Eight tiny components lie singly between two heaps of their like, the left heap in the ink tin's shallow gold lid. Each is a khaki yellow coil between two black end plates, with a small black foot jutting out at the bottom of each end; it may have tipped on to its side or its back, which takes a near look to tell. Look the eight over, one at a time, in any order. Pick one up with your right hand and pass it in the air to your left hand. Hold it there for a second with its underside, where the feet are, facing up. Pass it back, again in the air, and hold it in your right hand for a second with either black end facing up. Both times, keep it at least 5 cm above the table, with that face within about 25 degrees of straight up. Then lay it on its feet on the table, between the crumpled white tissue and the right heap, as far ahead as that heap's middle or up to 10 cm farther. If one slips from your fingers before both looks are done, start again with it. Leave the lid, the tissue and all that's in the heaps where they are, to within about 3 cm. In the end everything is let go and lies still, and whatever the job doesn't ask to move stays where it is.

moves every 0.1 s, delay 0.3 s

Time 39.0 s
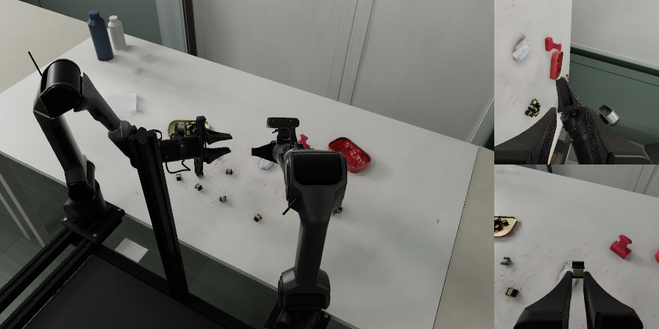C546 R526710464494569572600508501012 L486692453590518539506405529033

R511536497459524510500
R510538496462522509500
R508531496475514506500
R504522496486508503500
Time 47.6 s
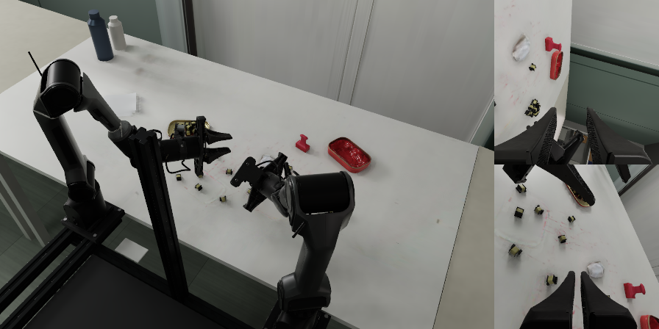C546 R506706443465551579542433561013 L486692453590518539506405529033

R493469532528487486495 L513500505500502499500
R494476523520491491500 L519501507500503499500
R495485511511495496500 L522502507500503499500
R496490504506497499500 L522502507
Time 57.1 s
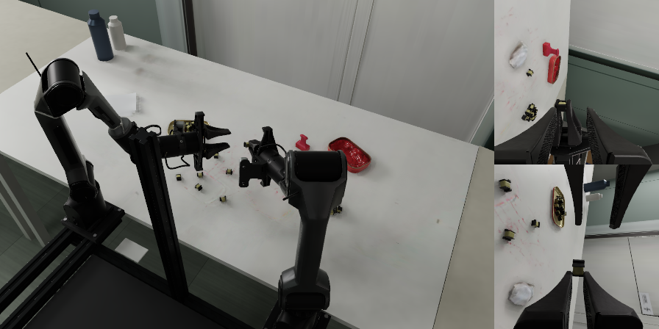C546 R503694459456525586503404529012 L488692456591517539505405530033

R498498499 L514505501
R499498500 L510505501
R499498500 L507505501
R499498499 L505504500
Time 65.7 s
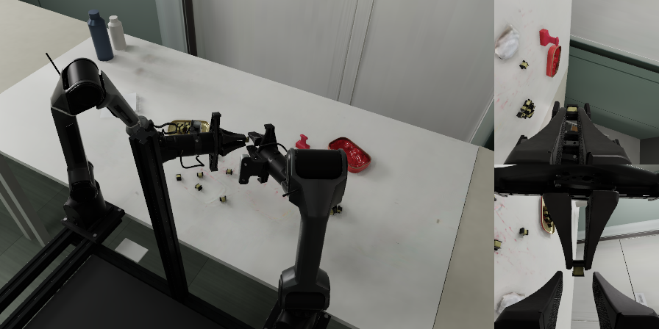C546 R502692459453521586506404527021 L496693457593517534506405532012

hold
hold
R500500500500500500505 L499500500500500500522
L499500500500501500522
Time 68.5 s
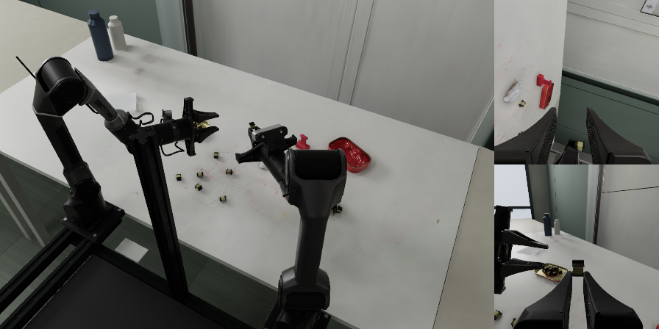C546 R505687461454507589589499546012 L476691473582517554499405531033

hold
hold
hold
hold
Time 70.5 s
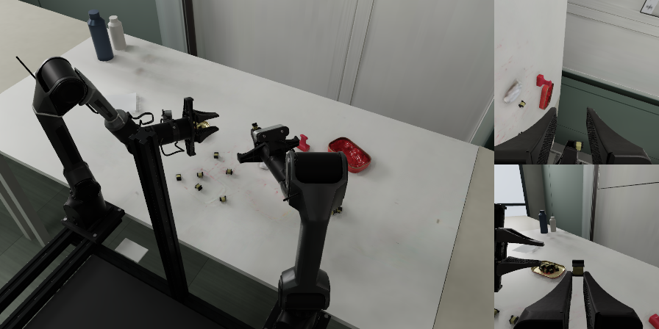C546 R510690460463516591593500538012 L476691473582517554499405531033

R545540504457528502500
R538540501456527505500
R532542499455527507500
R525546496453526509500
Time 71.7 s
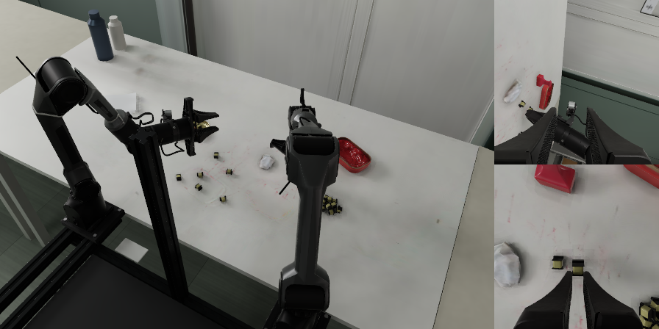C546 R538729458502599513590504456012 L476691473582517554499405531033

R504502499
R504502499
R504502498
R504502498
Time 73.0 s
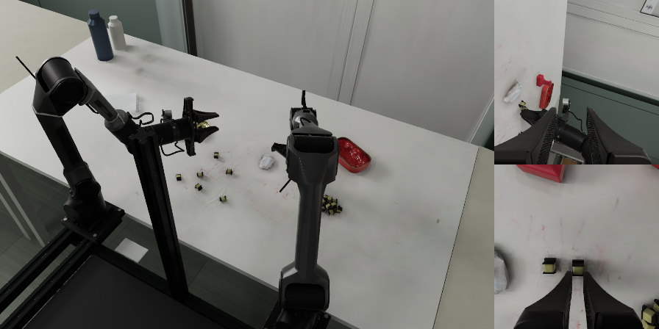C546 R539731458502600509589502455012 L476691473582517554499405531033

R496488495
R489484492502486499500
R483481488501472498500
R475483485500457498500
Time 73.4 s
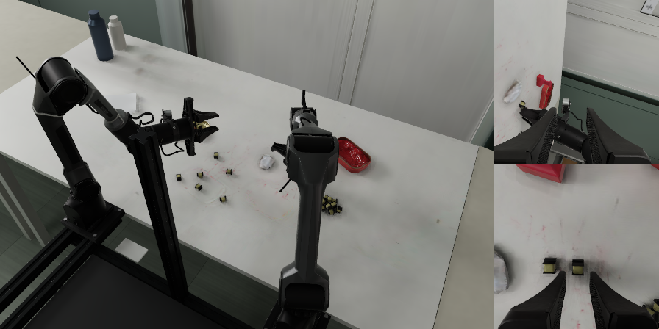C546 R539730458502600510589503455027 L476691473582517554499405531033

R468485484500448497500
R464489483500444497500
R462491482500443497500
R460493481500443497505
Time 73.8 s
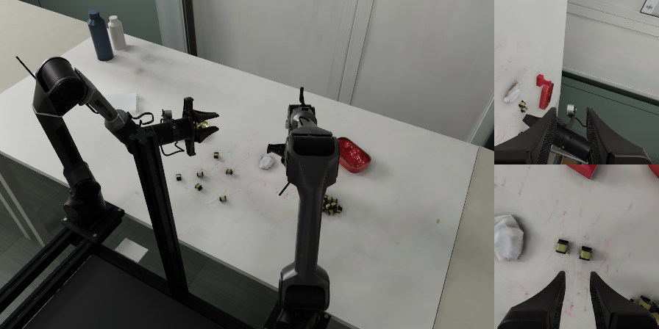C546 R534725455500599511600501491027 L476691473582517554499405531033

R459494481501442498505
R457495481501442498500
R456496480502442498500
R454498480502442498500
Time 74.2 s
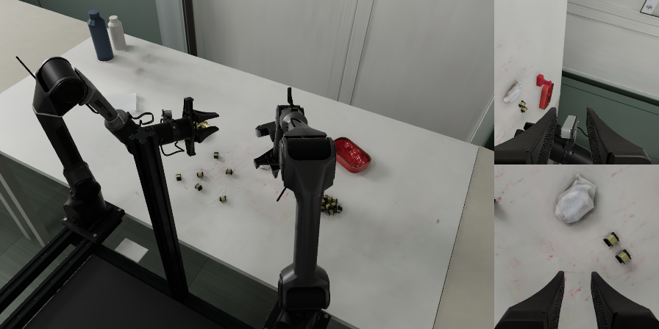C546 R523722451495599510585499553032 L476691473582517554499405531033

R453500479503442499500
R452502478503443499500
R451503478503443500500
R456505480503450500500
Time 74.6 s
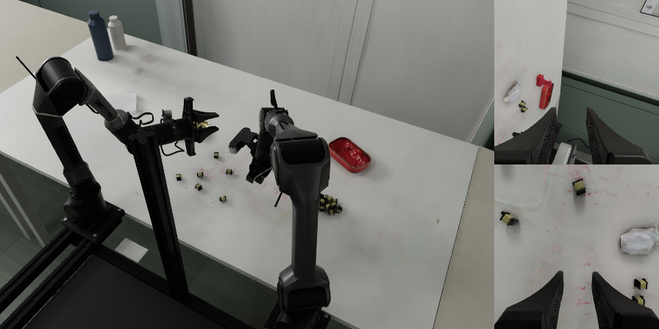C546 R508721447491599507535496594032 L476691473582517554499405531033

R461507482502457500500
R475509486500473500500
R485510490498486500500
R492507494498494500500
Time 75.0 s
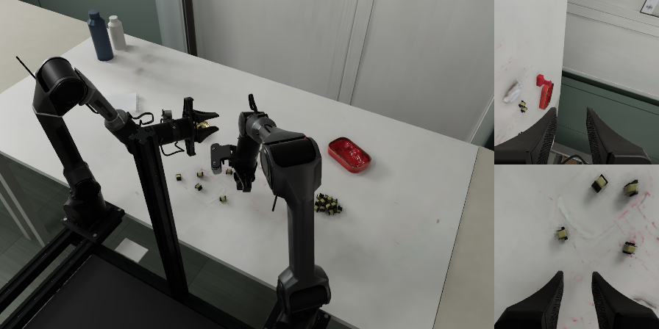C546 R492722442487599505477492597032 L476691473582517554499405531033

R496505496
R497502497
R497501497
R497501497
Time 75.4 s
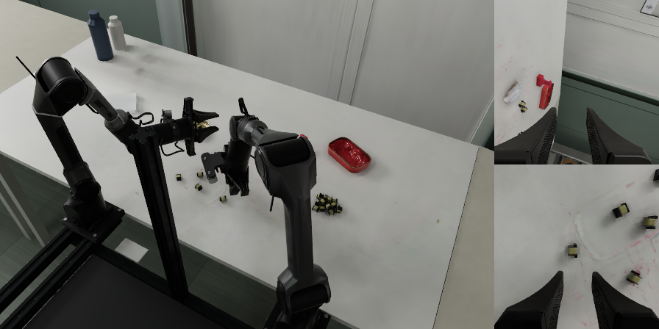C546 R489724440487599502467494594032 L476691473582517554499405531033

R497501497
R497501497
R498501498
R499501498
hold
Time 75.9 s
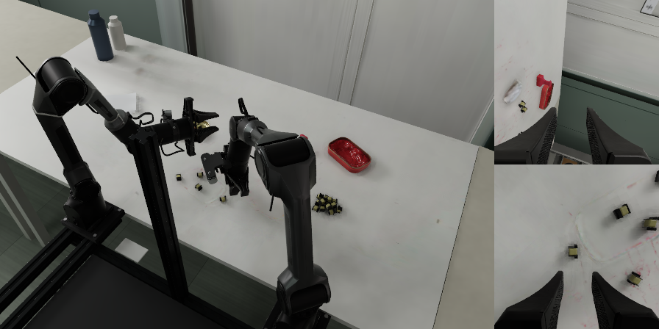C546 R489724440487599502466494594032 L476691473582517554499405531033

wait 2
R498503498
R496504497499499500500
R494512497497497499500
R492519496496496498500
R494520498496497498500
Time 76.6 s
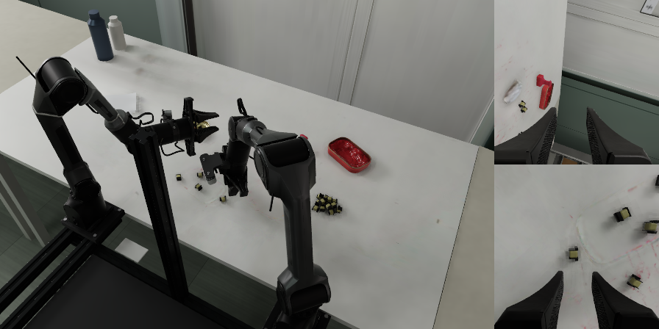C546 R488724440487599501465494593032 L476691473582517554499405531033

R496516501497499499500
R499509504
R499504505
R499501505
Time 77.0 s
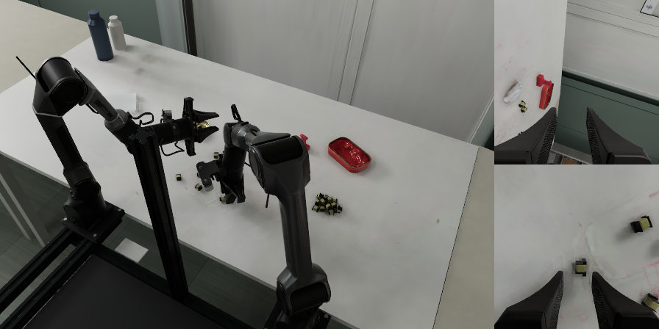C546 R486732437489599495462501592032 L476691473582517554499405531033

R499499506
R499498506
R499498506
R499498506
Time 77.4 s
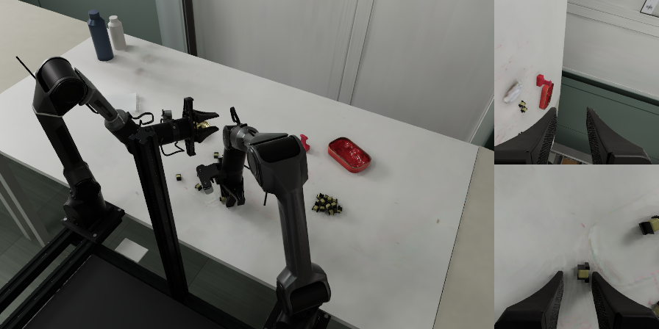C546 R486733437490599493462502592032 L476691473582517554499405531033

R499498506
R499498505
R499499504
R500499502
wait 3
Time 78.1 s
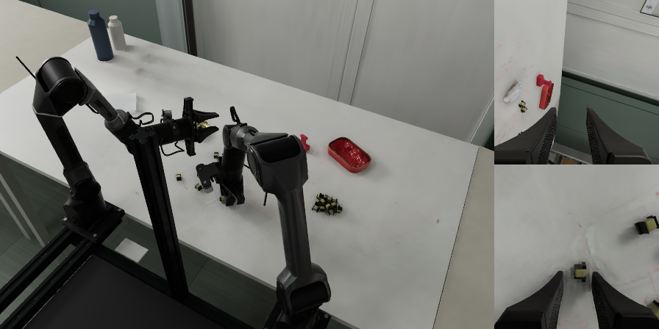C546 R486733438489599494462501592032 L476691473582517554499405531033

R500500500499500500476
R500500500499500500476
R500500500500500500489
hold
hold
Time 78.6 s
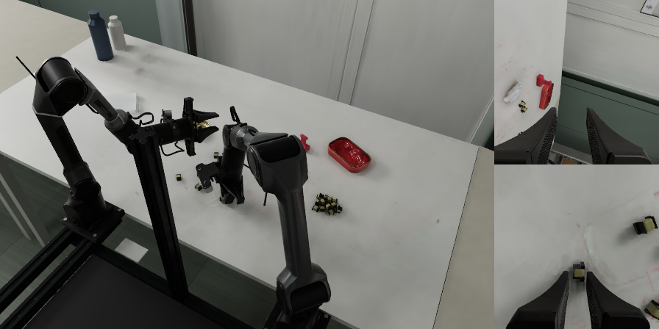C546 R486733438489599495462501592011 L476691473582517554499405531033

hold
R501495500502500500500
R501489500504500500500
R503481503515500499500 L500500495504502502500
R505476505526499498500 L501499490507504504500
R507472510537499500500 L502499482517508509500
R508470514544498503500 L503499474525511514500
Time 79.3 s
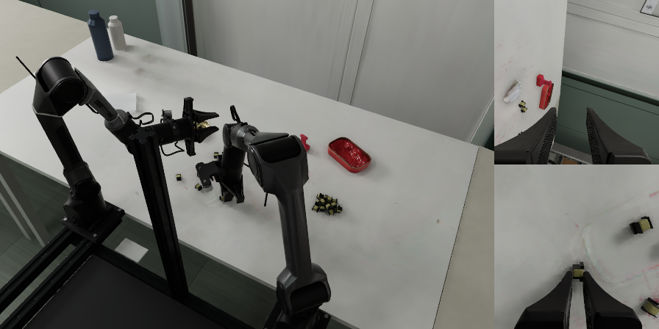C546 R486730438488599499462496592011 L476691473582517554499405531033

R510468517545498509500 L503500470535513519500
R509466519544497514500 L504498470542515521500
R510464521541497519500 L504499473547514522500
R513461523538497523500 L505499475548514522500
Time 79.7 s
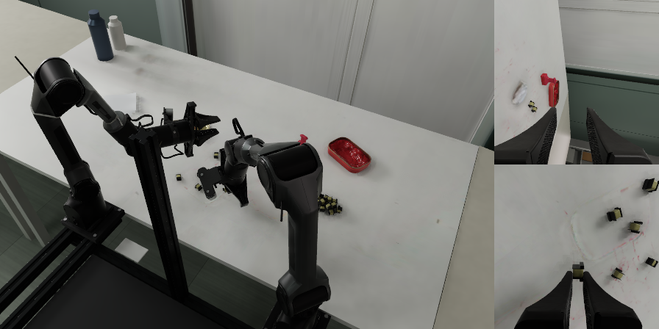C546 R489721442485590541461457581011 L478691467585517549516401506033

R514457523534496530500 L506499478549514521500
R513454522531494533500 L507498480550514521500
R516454523525495531500 L510499481550514520500
R517459522521495527505 L514500483550513519500
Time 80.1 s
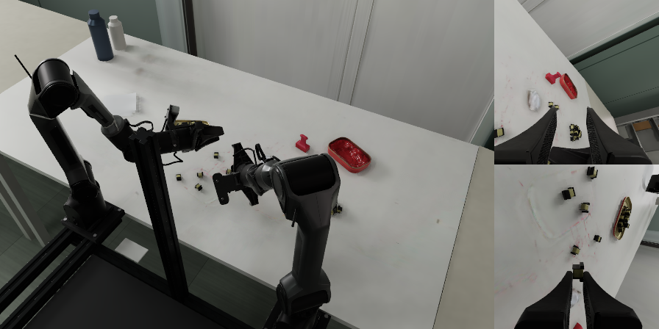C546 R494709450467559573474419553011 L480690459589516542537420453033

R514470516514496519500 L521501489537510513500
R509476513510497512500 L527503495524507508500
R504485507506498506500 L521502499511504503500
R501492503503498504500 L514501500504502501500
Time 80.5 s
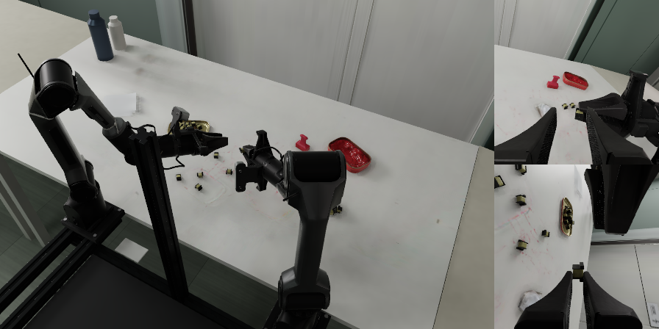C546 R500696458451527583501405531012 L485690453592516536539466415033

R499496501501498502500 L507500499
R498496501 L504501498
R499496501 L502502497
R499497501 L502503497
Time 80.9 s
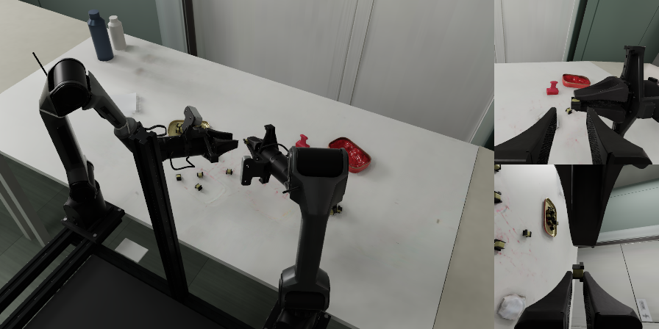C546 R502693459449521583505404527012 L491690454592515535538475411033

R499498500 L502503497
R499498500 L501502498
L501501498
hold
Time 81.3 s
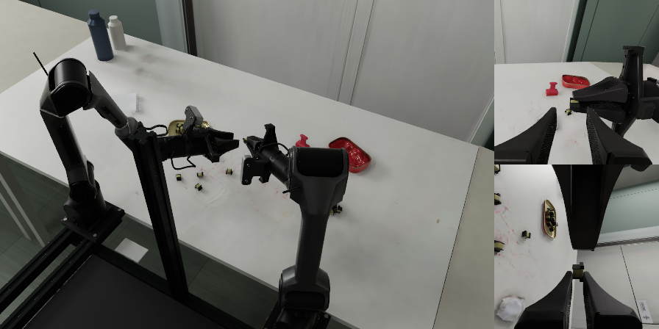C546 R501693459448521583505404527012 L491690454593516534537475411033

hold
hold
hold
hold
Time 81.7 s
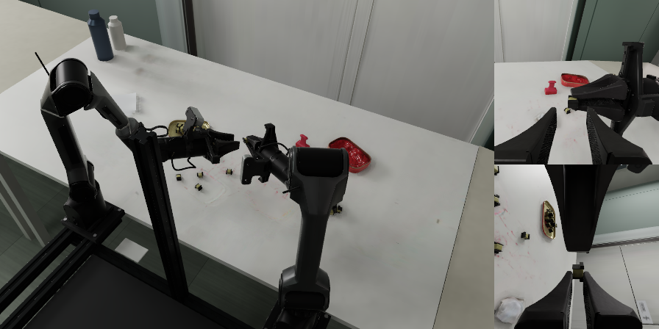C546 R501692459448520583505404527012 L491691453593516534537475411033

L503500501
L507500502
L512500504499500499500
L515501505
L512502504
L508502503
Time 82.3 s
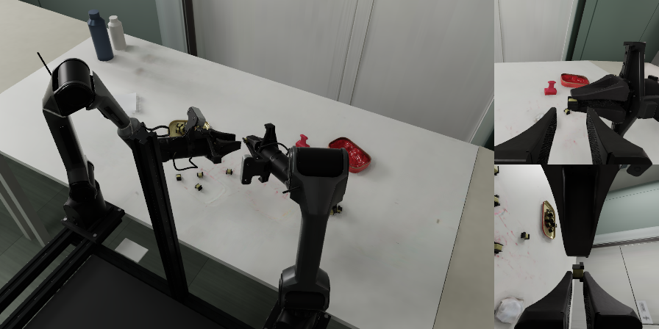C546 R501692459448520583505404527012 L493691454593516534537475411033

L503502501
hold
hold
hold
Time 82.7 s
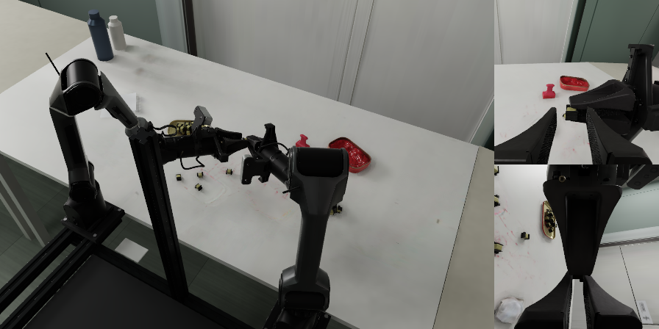C546 R501692459448520583505404527012 L497691455593515534537474411033

L500501500499500500474
L500501500499500500474
L500501500499500500487
hold
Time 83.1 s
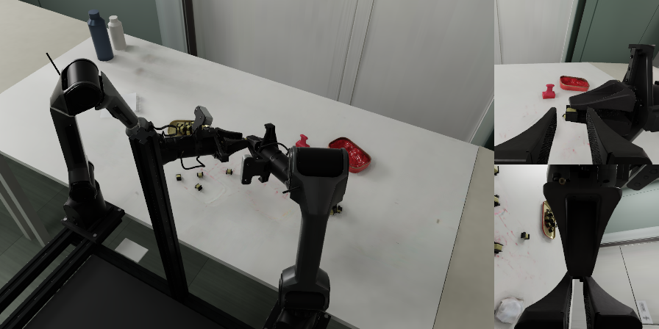C546 R501692459448520583505404527012 L497691455593515534537474411021

hold
hold
R500500500500500500523 L499501500499500500504
R500500500500501500523
R500500500500500500513 L496500499
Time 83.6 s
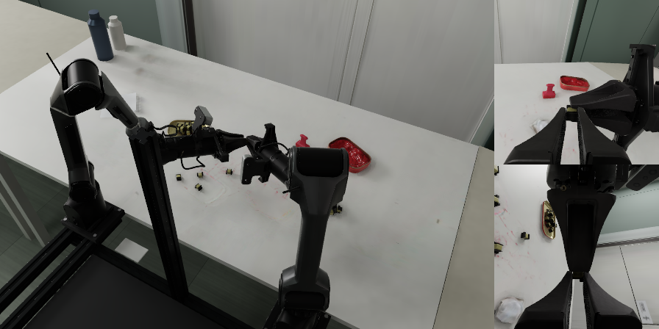C546 R501692459448520583505404527012 L497691455593515534537474411012

L493500498
L487498496508501503500
L481496494515502505500
L484494496519503506500
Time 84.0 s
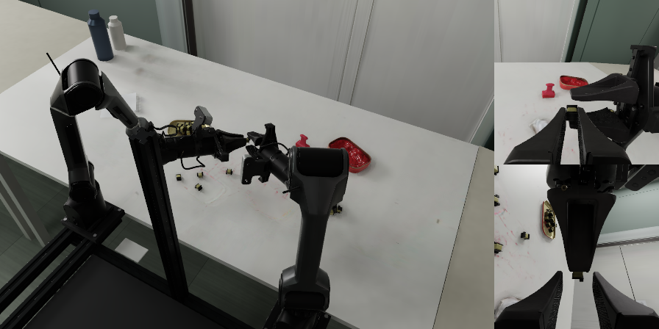C546 R501692459448520583505404527034 L496691455593516534537472411012

L490495497520503505500
L495495498514502503500
L497495499508501501500
L497495500504500500500
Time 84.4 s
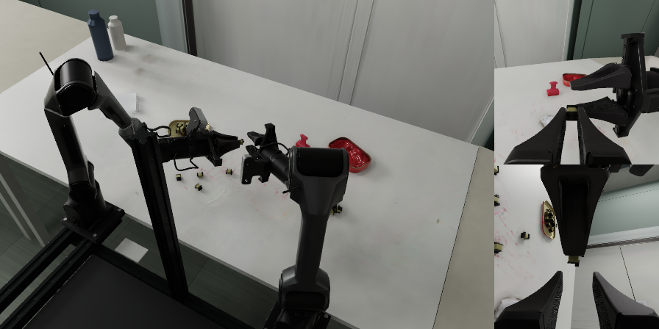C546 R501692459448520583505404527034 L492691453593517534536488407012

L497495499
L498495499
L497496499
L498497500
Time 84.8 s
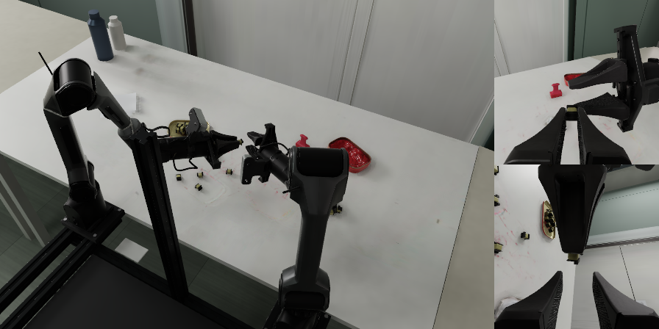C546 R501692459448520583505404527034 L492691453593517534535494407012

L498498500
hold
hold
hold
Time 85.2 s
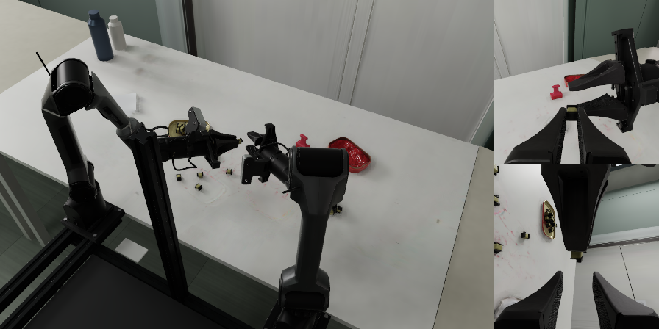C546 R501692459448520583505404527034 L492690453593516534535495406012

hold
hold
hold
hold
